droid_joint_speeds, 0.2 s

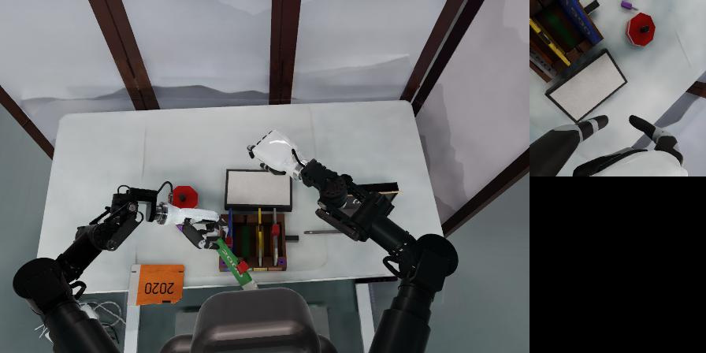R joints 77 -24 23 76 -99 15 -4, 518 -15 283, 16 35 -92, 54 75 38, 23, tips -30 132 183, -35 171 192, -34 130 137, -57 132 135, -75 133 133. L joints -64 36 -16 -71 50 -50 -16, 319 75 211, -79 -59 -17, 61 -78 -13, 5, tips 45 135 178, 51 159 186, 48 129 136, 70 131 131, 89 132 128. Camera 1 -12 1275, 43 -2 -90, -1 -100 2

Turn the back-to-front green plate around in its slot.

[-0.12, -0.46, 0.11, 0.92, -0.65, -0.32, 0.94, 0.70, 0.000, 0.000, 0.000, 0.000, 0.000, 0.000, 0.000, 0.000, 0.000, 0.000, 0.000, 0.000, 0.000, 0.000, 0.000, 0.00, 0.00, 0.00, 0.00, 0.00, 0.00, 0.00, 1.00, 0.000, 0.000, 0.000, 0.000, 0.000, 0.000, 0.000, 0.000, 0.000, 0.000, 0.000, 0.000, 0.000, 0.000, 0.000]
